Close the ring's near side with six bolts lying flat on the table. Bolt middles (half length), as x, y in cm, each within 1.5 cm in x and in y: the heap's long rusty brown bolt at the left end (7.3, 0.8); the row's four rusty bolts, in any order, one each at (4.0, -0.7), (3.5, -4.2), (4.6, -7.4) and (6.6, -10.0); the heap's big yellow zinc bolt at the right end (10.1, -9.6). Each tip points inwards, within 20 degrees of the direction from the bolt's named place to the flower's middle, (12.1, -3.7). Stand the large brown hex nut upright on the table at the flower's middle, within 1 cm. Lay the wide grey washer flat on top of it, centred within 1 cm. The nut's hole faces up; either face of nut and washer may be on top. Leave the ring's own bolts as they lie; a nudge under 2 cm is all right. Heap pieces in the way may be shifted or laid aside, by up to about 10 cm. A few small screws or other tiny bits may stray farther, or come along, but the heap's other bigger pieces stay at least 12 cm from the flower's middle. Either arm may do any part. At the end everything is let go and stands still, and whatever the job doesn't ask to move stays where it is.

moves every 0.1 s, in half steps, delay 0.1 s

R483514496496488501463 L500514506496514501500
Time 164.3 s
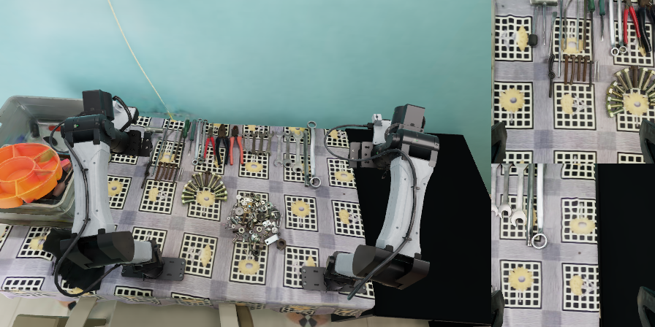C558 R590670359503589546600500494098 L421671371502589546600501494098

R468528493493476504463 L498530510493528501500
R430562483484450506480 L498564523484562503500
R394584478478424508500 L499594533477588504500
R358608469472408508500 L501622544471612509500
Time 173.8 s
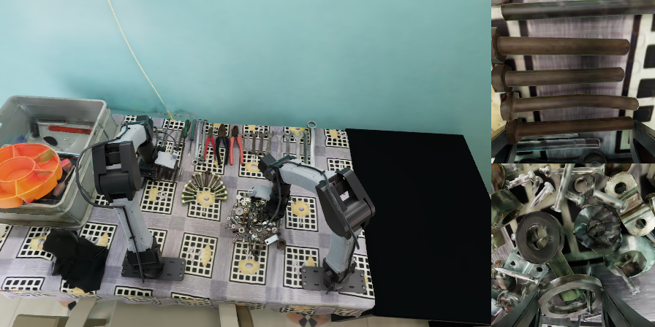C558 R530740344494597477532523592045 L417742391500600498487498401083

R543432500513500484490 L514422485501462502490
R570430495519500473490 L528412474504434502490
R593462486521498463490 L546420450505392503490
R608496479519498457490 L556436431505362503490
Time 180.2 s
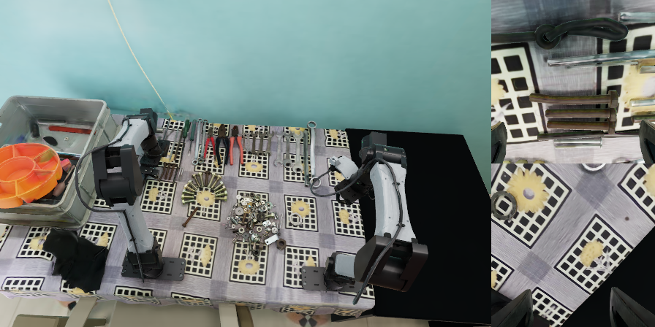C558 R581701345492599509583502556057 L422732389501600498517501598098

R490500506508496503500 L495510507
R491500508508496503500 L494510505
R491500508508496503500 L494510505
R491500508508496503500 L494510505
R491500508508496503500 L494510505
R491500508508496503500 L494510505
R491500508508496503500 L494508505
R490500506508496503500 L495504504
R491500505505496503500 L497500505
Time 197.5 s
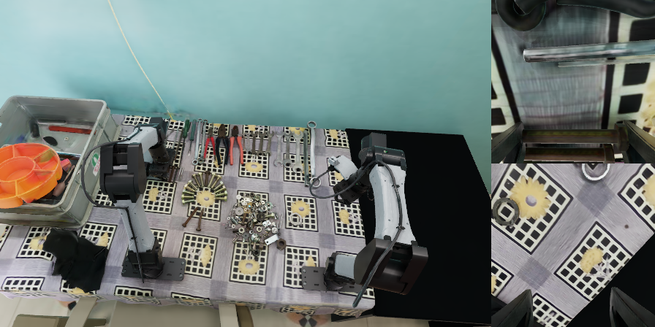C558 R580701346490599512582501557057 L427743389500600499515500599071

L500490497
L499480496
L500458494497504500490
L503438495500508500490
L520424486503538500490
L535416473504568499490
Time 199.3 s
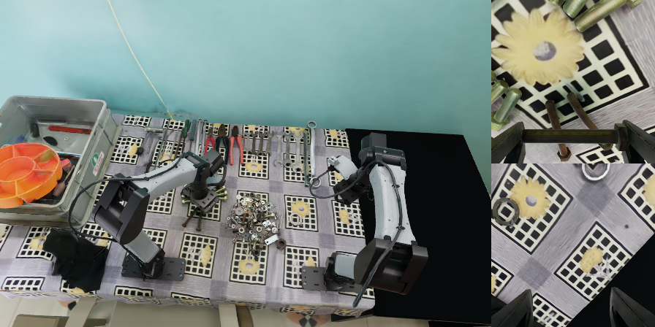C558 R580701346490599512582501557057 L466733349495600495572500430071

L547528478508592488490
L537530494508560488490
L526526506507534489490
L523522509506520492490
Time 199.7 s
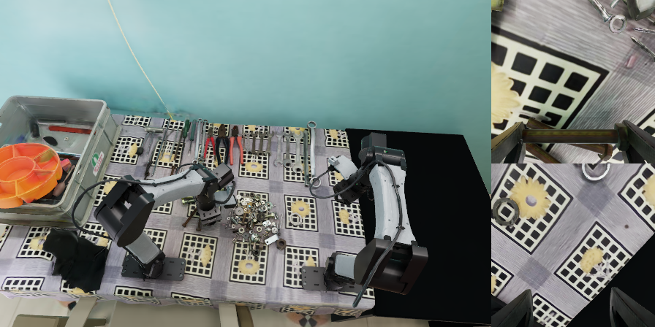C558 R580701346490599512582501557057 L470739344495600496536498407071

L521512506506514492490
L520502504506512492490
L518496503503510492490
L518494503503508492490
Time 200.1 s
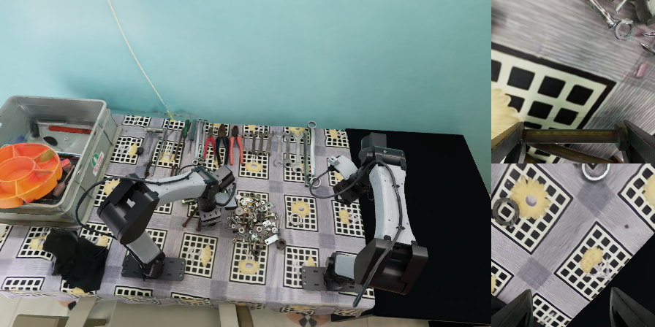C558 R580701346490599512582501557057 L471742344495600498532500405071

L517494501502508493490
L516494500502508493490
L516494500502508493490
L516494500502506493490
L516494500502506493490
L516494500502506493490
L516494500502506493490
L516494500502506493490
L516494500502506493490
L514494498502506493490
L511494498500506494490
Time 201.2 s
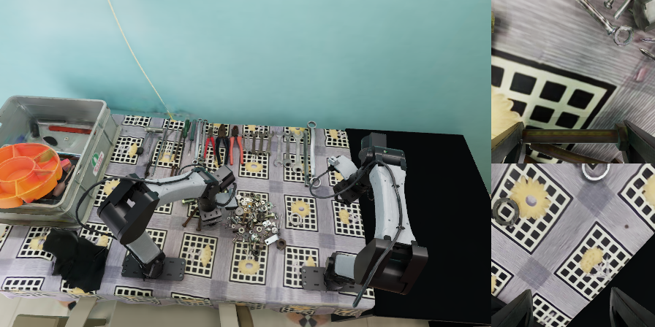C558 R580701346490599512582501557057 L472742345496600499530500405071

L509494498
L507494499
L507494499
L507494499
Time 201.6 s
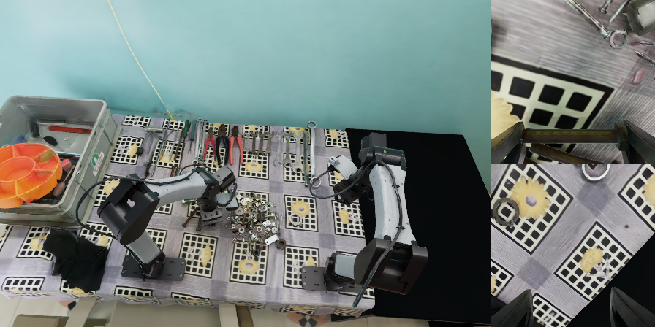C558 R580701346490599512582501557057 L472742345497600499529500404071

L507494499
L506494498
L507494499
L504494499
L504494502
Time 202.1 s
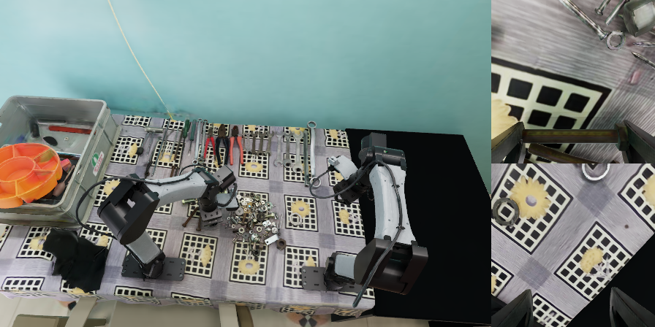C558 R580701346490599512582501557057 L472742344497600499528499404071

L504494502
L504494502
L503494500
L504494502
L503494500
L500502497
L496508493
L496508493
L499502496
L504496502503498497529
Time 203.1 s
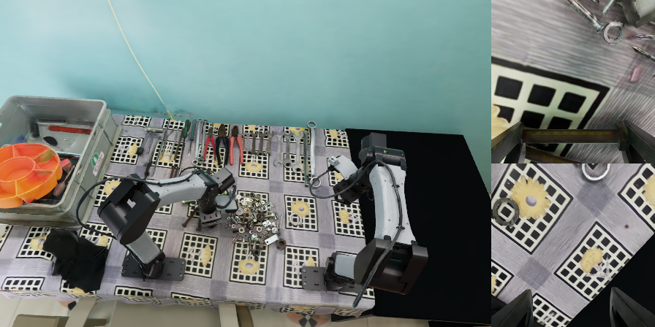C558 R580701346490599512582501557057 L471743343497600498528499404071

L504494502503498497529
L503494500503498497519
L503494500
L501494502
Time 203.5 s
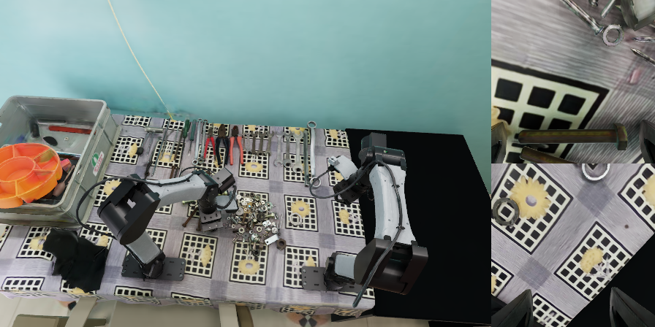C558 R580701346490599512582501557057 L472743343497600498528499404098

L501496502
L500484500
L500470500
L498444501502494499500
L497424505502492499500
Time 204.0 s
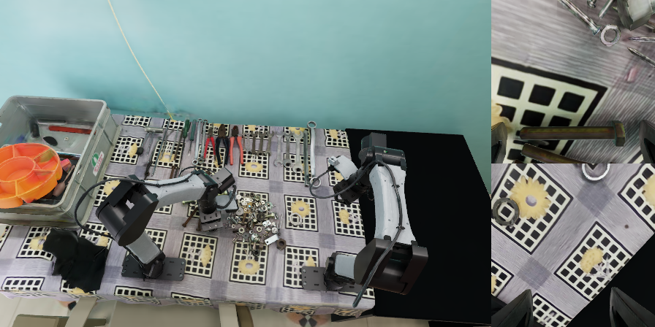C558 R580701346490599512582501557057 L472742343498600499528500404098

L484414521502462499500
L466416531498432501500
L439442549496390501500
L424462559494362502500
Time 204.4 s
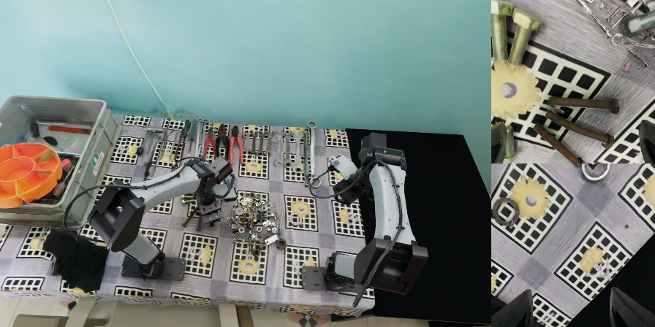C558 R580701346490599512582501557057 L471730348500600501544501410098

L412480573494344502500
L411488584496336501500
L409496596496334501496
L406500599496334501500
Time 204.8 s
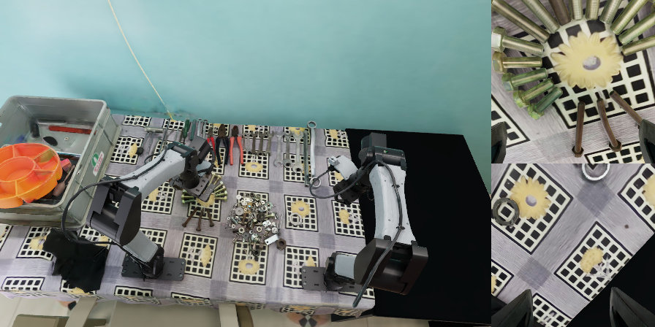C558 R580701346490599512582501557057 L457727361500600500594500465097

L409498599498334501500
L410496598498332501500
L415502588497332500500
L419508580496330501500
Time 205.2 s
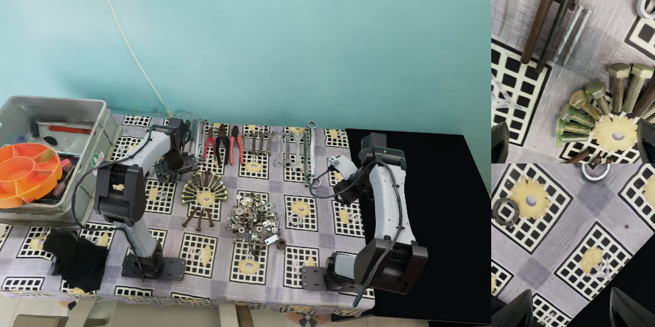C558 R580701346490599512582501557057 L442727378501600500589499545095

L431518561494346500500
L444522548493364501500
L464526528494404502500
L476526515496436501500
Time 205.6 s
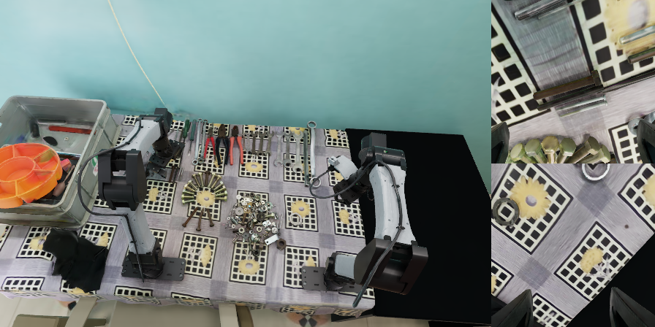C558 R580701346490599512582501557057 L433729388501600500538499592095

L484522506497462503500
L487520503497476503500
L487520500497484503500
L486518496494488502500
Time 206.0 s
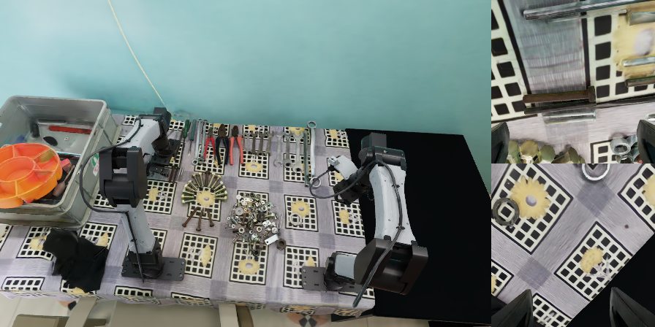C558 R580701346490599512582501557057 L432731390501600501522499598095

L488516495494490502500
L486516493494492502500
L486516493494492502500
L486516493494492502500
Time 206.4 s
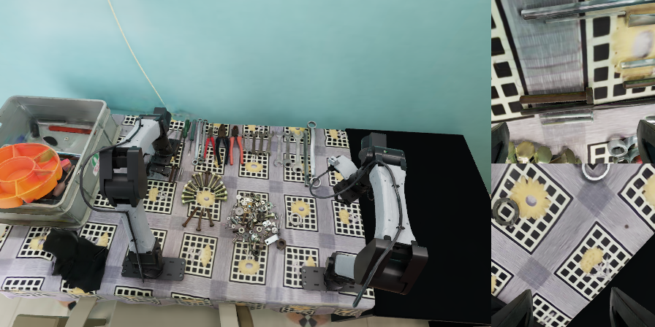C558 R580701346490599512582501557057 L432731391501600502520498598095

L487516490493492504500
L487516490493492504500
L487516490493492504500
L487516490493492504500
L487516490493494504500
L487516490493494504500
L487516490493494504500
L487516490493494504500
L487516490493494504500
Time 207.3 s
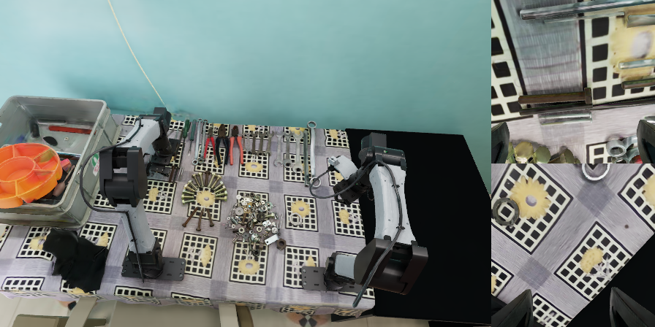C558 R580701346490599512582501557057 L432731391502600502520498598095

L487514490494494502500
L488508492494494502500
L492502494
L495500497
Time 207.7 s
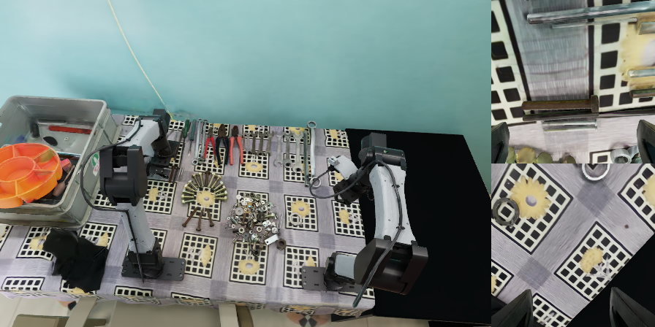C558 R580701346490599512582501557057 L431733390501600499518500598095

L496498498
L497502490498496501500
L498506483498494501500
L498518483500494503500
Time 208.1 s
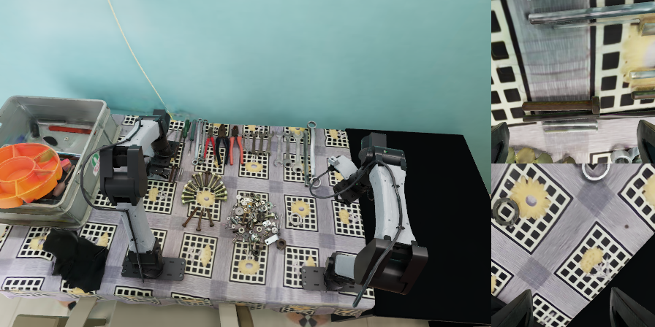C558 R580701346490599512582501557057 L431734389501600498517501599095

L498520489503494503500
L498518501507496502500
L499518508507498502500
L499516511507498502500
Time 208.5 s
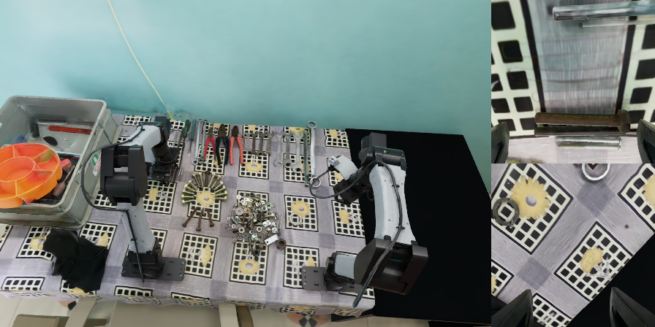C558 R580701346490599512582501557057 L431739386501600495514504599095

L499518508507500502500
L498516504
L498514501
L498506504
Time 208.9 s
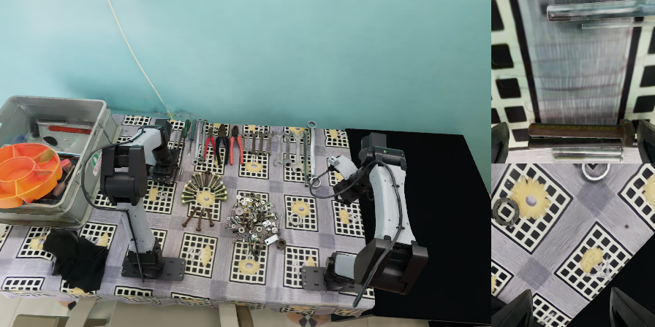C558 R580701346490599512582501557057 L431742386501600498514502599095

L498504504
hold
hold
hold
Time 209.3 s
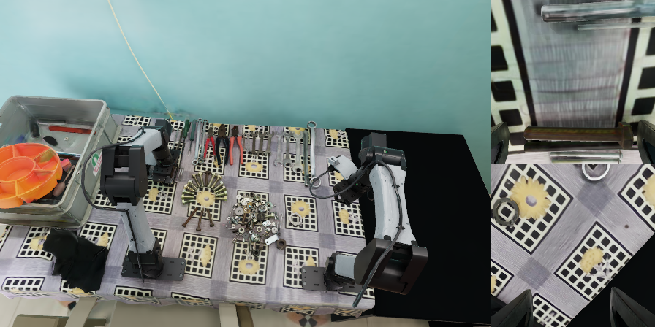C558 R580701346490599512582501557057 L431742386501600499514501599095

L500500500500500503466
L499500498500500503466
L499500498500500503482
L499500498498500501490
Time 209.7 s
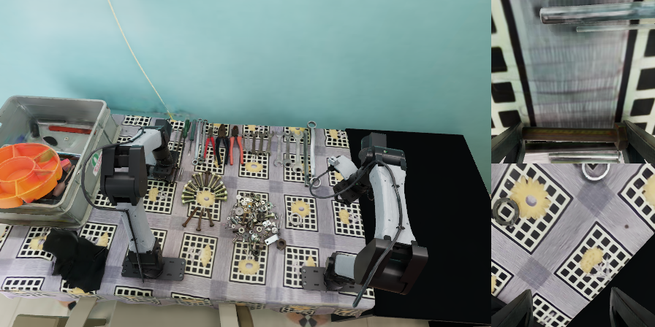C558 R580701346490599512582501557057 L431742386501600499514501599071

L499500498498500501490
L499500498498500501490
L499490498
L499480498
L502460496498504501490
L505438496500508500490
L527424485503542500490
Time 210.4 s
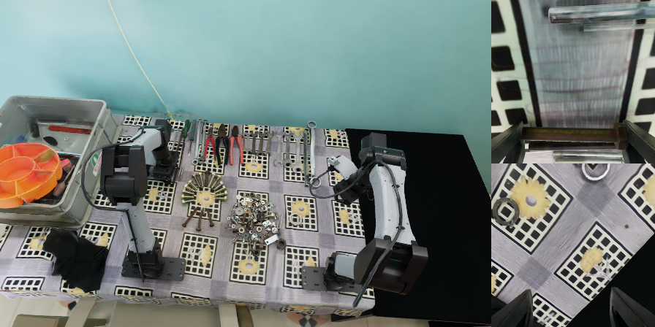C558 R580701346490599512582501557057 L430742385501600497514503599071

L543416471506574500490
L575424446507614499490
L596440428504642499490
L612466407500658500490
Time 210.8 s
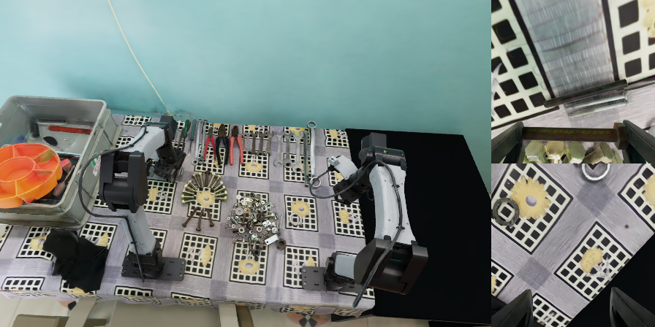C558 R580701346490599512582501557057 L438733381500600498547501588071

L618478401500664500490
L618482401502664499490
L619478406505664496490
L613486414506664495490
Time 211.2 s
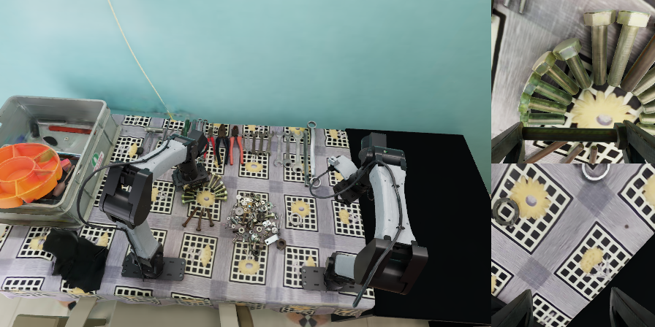C558 R580701346490599512582501557057 L458732365498600496597503526071

L607494419505662493490
L589510437505648493490
L576522453506634492490
L553532476506596492490
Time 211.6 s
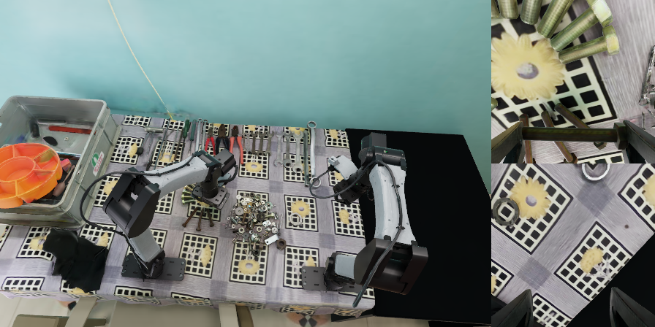C558 R580701346490599512582501557057 L474734351496600496586501449071

L535540491505564493490
L522536505505534493490
L518526508505520493490
L518510508506512492490
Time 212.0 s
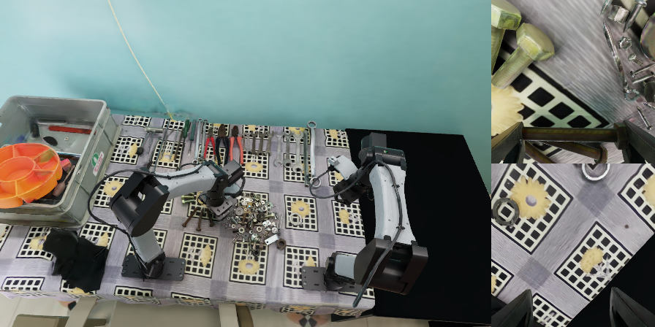C558 R580701346490599512582501557057 L477740348495600496567500426071

L518502508506510492490
L515498505505508493490
L513496502503508495490
L511496501503506495490
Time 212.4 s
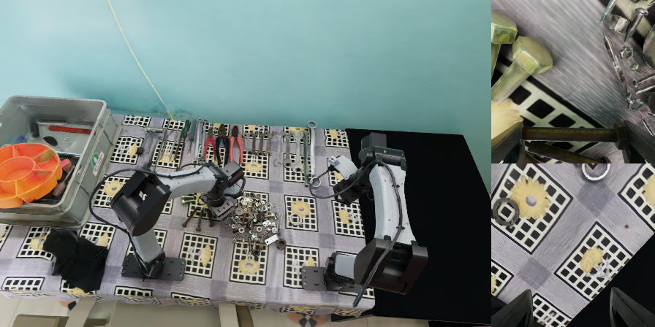C558 R580701346490599512582501557057 L478742349497600498565501424071

L511496501502506496490
L511496501502506496490
L511494501502506496490
L511494501502506496490
L511494501502506496490
L511494501502506496490
L511494501502506496490
L511494501502504496490
L510494502502504496490
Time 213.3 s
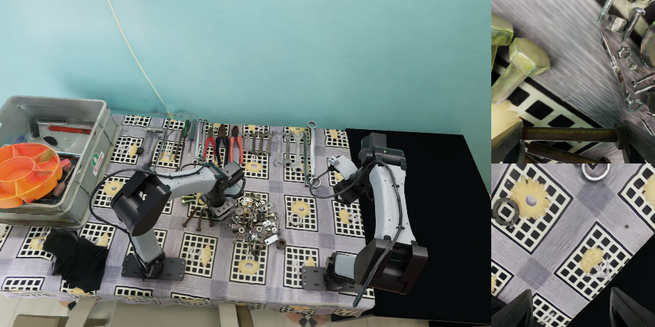C558 R580701346490599512582501557057 L478742349497600498564501423071

L508496503
L508494503
L508496503
L506502500
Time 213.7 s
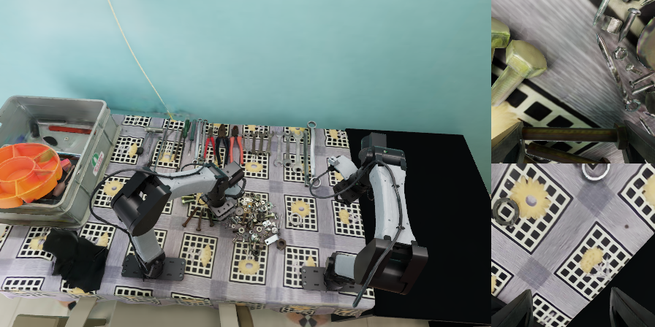C558 R580701346490599512582501557057 L479742349497600498563501423071

L505508496
L505508496502500496514
L502506496500500497512
L504502499500498497508
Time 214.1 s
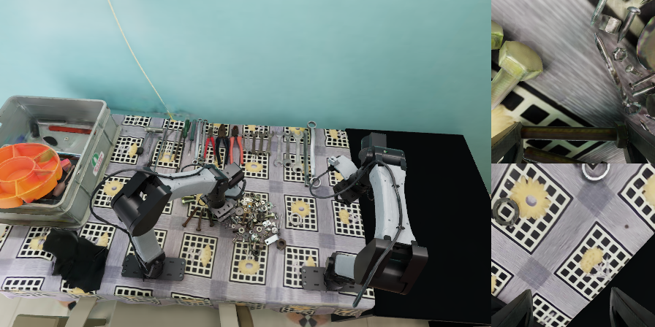C558 R580701346490599512582501557057 L479743348497600499563501422078

hold
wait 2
L502488499
L502474499
L506448498500500497500
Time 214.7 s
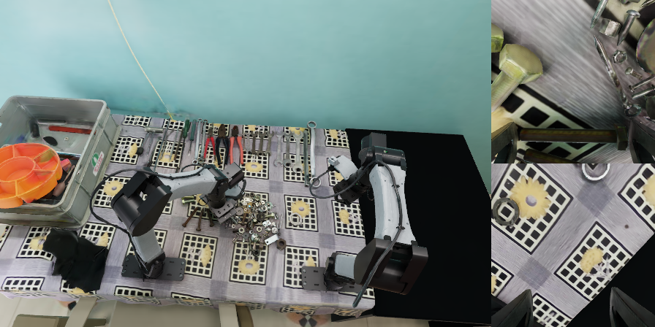C558 R580701346490599512582501557057 L479743348498600499563501422083

L513422500500502497500
L547406499502514496500
L574406494502524496500
L606432483499532498500
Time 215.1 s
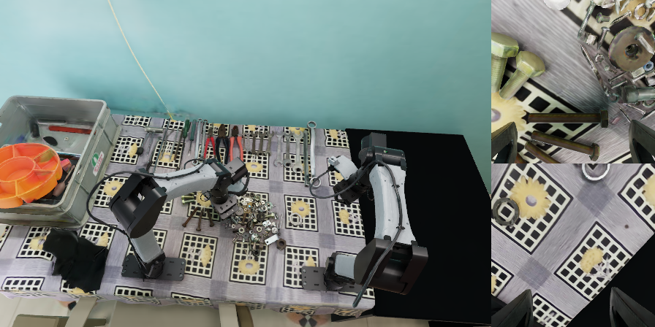C558 R580701346490599512582501557057 L484734349499600500560501420083

L620466477495536504500
L625498474494538508500
L627508476494538508500
L613512482497538505460
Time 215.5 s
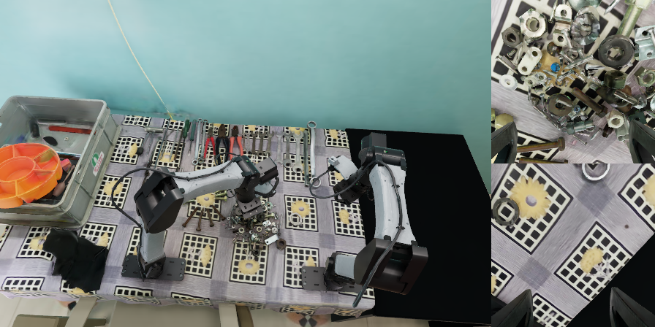C558 R580701346490599512582501557057 L506728347500600501542501409083

L600514488497536503460
L557518490498526504460
L530520495497516505478
L506516498498508504488
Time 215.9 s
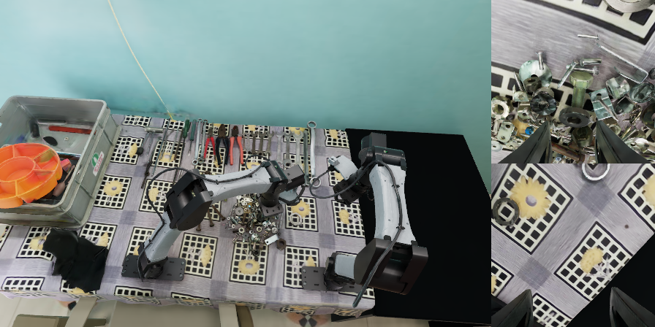C558 R580701346490599512582501557057 L522732345499600501527501404029

L503510500
L501504502
L501504502
hold
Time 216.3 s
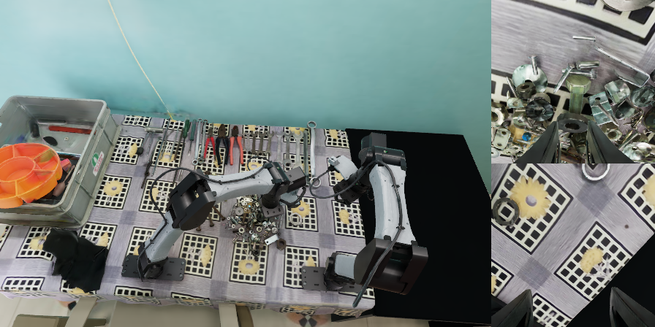C558 R580701346490599512582501557057 L523733344498600500525501403022

hold
hold
hold
hold
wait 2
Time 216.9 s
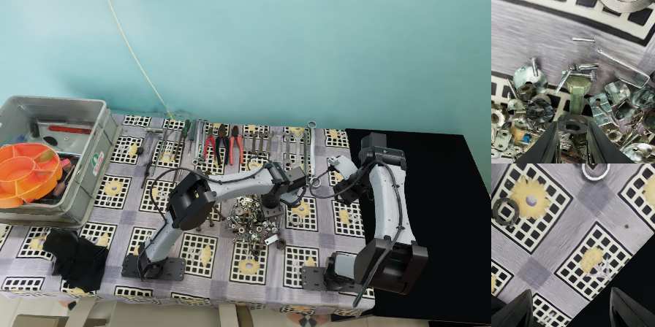C558 R580701346490599512582501557057 L523733345499600500524501403022

L503514500498506501500
L507526499498512501500
L507534499498514501500
L505538496500514500500
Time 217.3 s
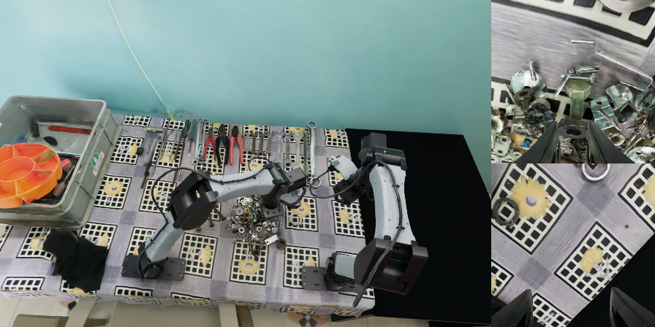C558 R580701346490599512582501557057 L523735345498600500521501402022

L503532497499510498500
L503526497
L507518499
L504514499
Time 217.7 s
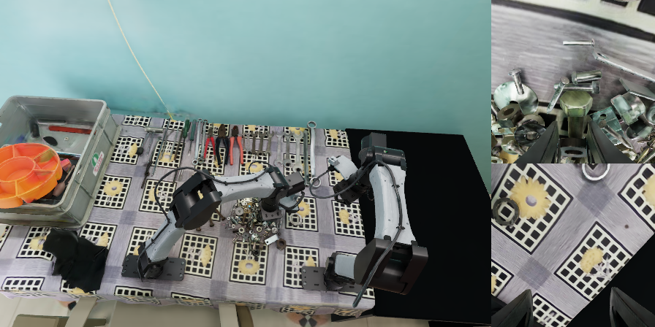C558 R580701346490599512582501557057 L523741344497600500516500401022

L504508499
L503504497
L503502497
L503502497
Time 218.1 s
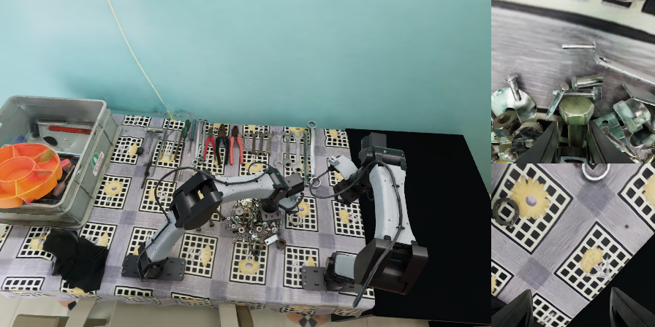C558 R580701346490599512582501557057 L523742344498600500516500401022

hold
hold
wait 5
L500500497500498500478
L500500497500498500478
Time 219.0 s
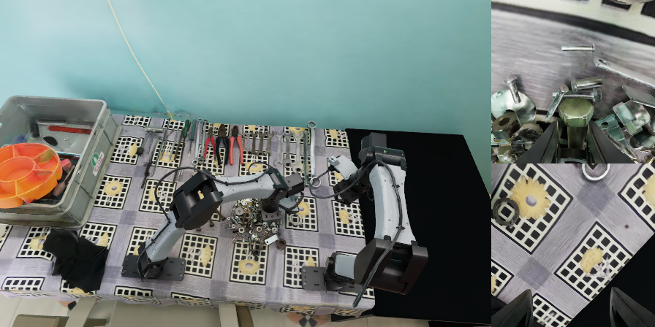C558 R580701346490599512582501557057 L523742344498600500516500401017

L499500498500498500489
L499500498500500500489
L499500498500500500489
L507496499
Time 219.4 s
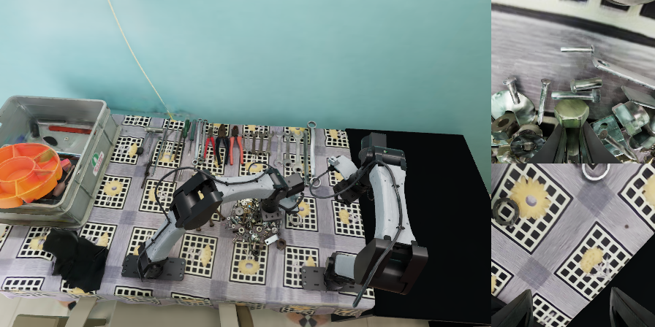C558 R580701346490599512582501557057 L523742344498600500516500401012

L515494503
L527488503
L535484504
L535474504
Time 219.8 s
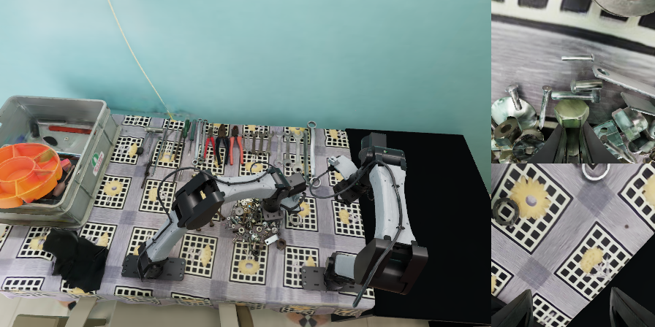C558 R580701346490599512582501557057 L525742345498600500515500401012

L527464503
L515460503
L506460500
L494458500
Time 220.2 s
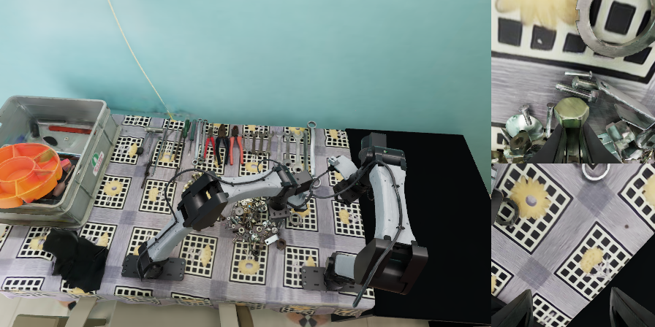C558 R580701346490599512582501557057 L530739345499600500514500401012

L490452501500500503490
L467444507500512500490
L442438515502524499490
L405442524502538496490
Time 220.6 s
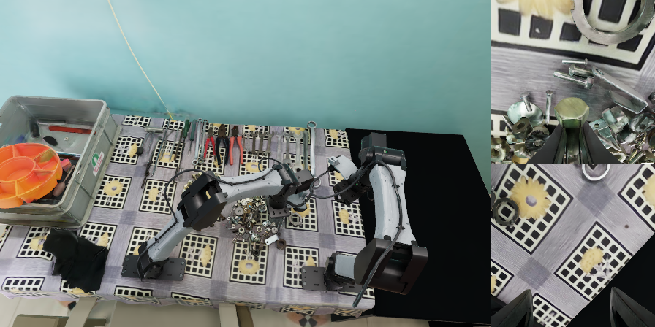C558 R580701346490599512582501557057 L527737344496600498511499401012

L382438538503546492490
L371444550505550488490
L371454552507554486490
L376472549507560486490
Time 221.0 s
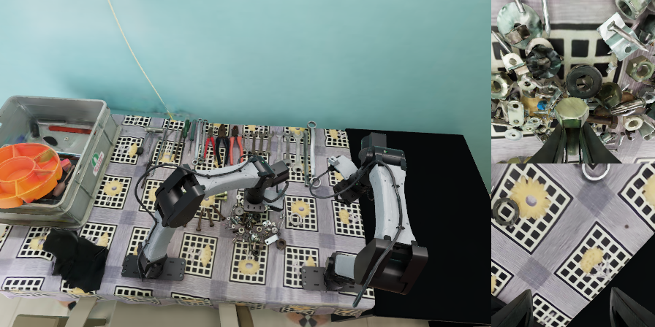C558 R580701346490599512582501557057 L506733348493600496492496400012

L380484547507562486490
L400500543508560488490
L420512539508558488490
L455520531509546489490
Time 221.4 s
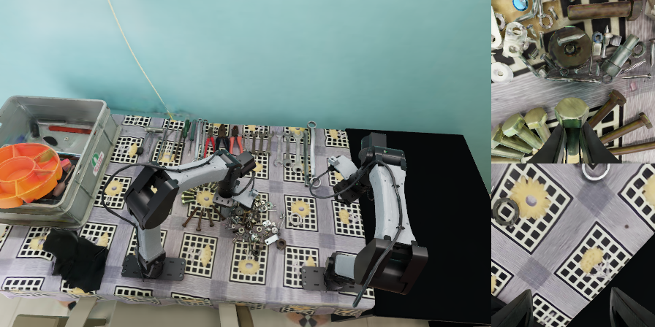C558 R580701346490599512582501557057 L485735353494600495468493405012

L481524524509532489490
L500514521512520490490
L507508520511510491490
L507498518509504492490
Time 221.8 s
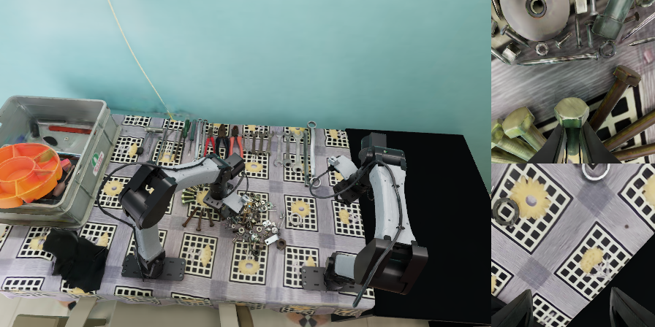C558 R580701346490599512582501557057 L480741354496600496453494412012

L503492516508502493490
L499492511505500496490
L498490510
L497488508
